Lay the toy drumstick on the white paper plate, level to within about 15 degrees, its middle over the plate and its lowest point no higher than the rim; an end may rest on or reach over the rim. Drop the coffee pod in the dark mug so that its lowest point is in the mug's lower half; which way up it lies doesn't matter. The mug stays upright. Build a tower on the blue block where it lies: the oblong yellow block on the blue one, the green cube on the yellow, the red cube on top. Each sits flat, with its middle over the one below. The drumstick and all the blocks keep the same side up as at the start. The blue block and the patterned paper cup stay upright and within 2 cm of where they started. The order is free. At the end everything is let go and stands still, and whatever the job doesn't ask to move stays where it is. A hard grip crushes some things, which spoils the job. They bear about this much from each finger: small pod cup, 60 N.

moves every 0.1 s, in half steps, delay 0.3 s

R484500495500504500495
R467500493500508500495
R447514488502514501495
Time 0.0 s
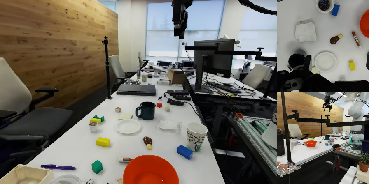C519 R542493396503600495453497412088e653424358

R428528484502518501500
R429552482502522501500
R437570485500522500500
R450582490499524502500
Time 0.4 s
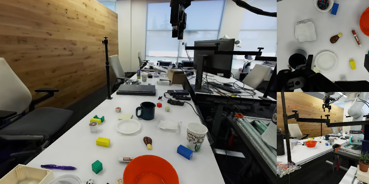C519 R540494395503600496450498414083e651424359

R461590491499524502500
R471592490499524502500
R476592486501524503500
R478592485501524503500
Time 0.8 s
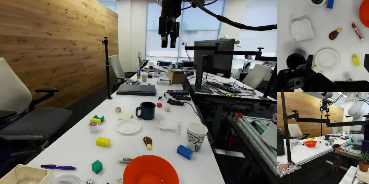C519 R531504394503600496442499419082e644424360

R480592486500524504500
R481592489501524503500
R483592490501526503500
R483592490501526503500
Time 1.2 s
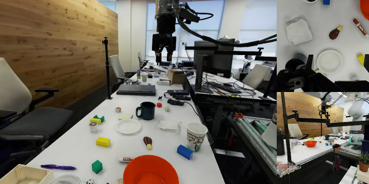C519 R528518393503600497433499425082e639424362

R482592492501524503500
R482592492501524503500
R483594493501524503500
R483594493501524503500
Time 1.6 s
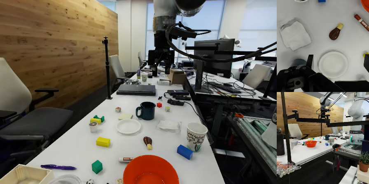C519 R526531392502600497426499432082e634425363

R483594493502524501500
R482594495502524501500
R482594495502524501500
R482594495503524502500
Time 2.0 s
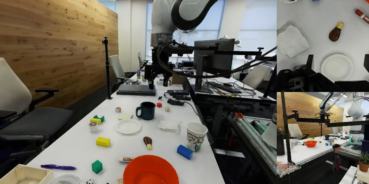C519 R524546392501600497419499442082e626427365

R482594495503524502500
R482594495504522500500
R482594495504522500500
R483596497504522500500
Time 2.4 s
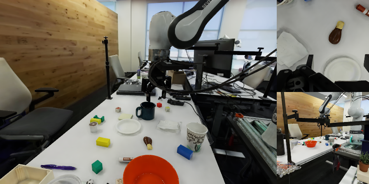C519 R522560391501600497412499452082e618430368

R480596498504522500500
R480596502504522500500
R477594503504524500500
R476588505504522500500
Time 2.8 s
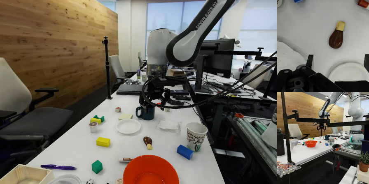C519 R521575390501600497408500461082e609434371

R475580507504520500500
R475566507504516500500
R480544507503512502500
R482534508503510502500
